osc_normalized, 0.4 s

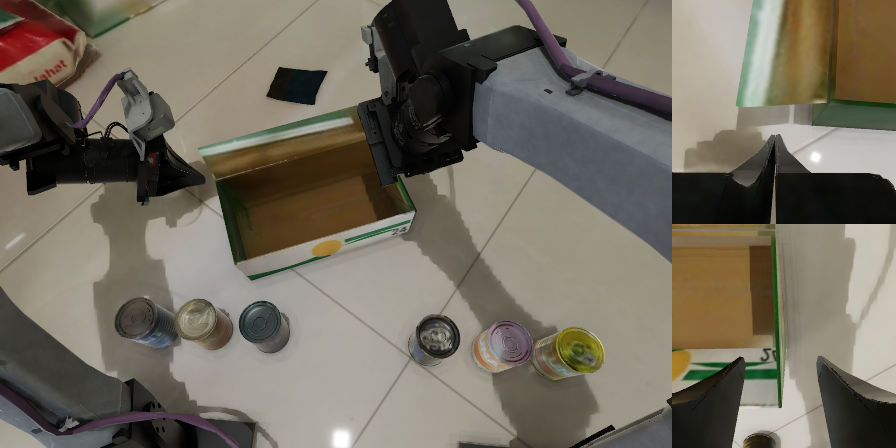R 362 -45 120, 43 16 -89, 38 -92 2, 54. L 363 262 74, 39 -78 -48, -89 -46 3, 0. Camera 50 4 577, 44 7 -90, 8 -100 -4

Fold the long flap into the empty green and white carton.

[-0.007, -0.003, -0.081, -0.001, 0.002, 0.001, -0.24, 0.005, 0.000, 0.000, -0.010, 0.008, 0.000, 1.00]
